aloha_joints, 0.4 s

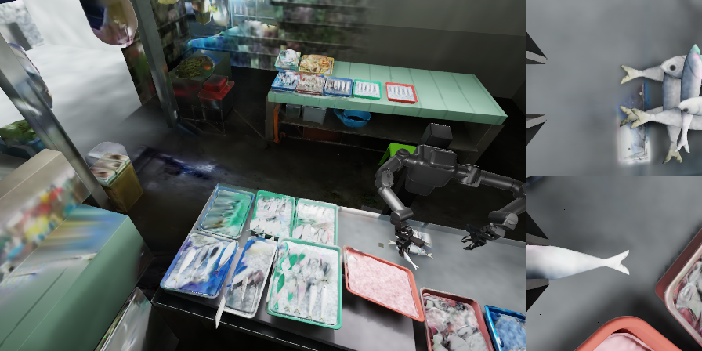R joints 88 -153 -80 -73 -84 51 8, 584 -73 140, 28 35 -89, 79 -62 0, 31. L joints 55 103 45 -122 35 37 -53, 380 295 168, 3 -31 -95, -100 -10 0, 49. Camera 1717 -632 1717, -66 -26 -71, -37 93 0
[0.956, 1.796, 0.781, -2.129, 0.611, 0.637, -0.924, 0.46, 1.528, -2.666, -1.395, -1.279, -1.463, 0.895, 0.148, 0.30]

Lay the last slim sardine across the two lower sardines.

[0.956, 1.796, 0.781, -2.129, 0.611, 0.637, -0.924, 0.47, 1.509, -2.646, -1.371, -1.364, -1.406, 0.872, 0.214, 0.25]
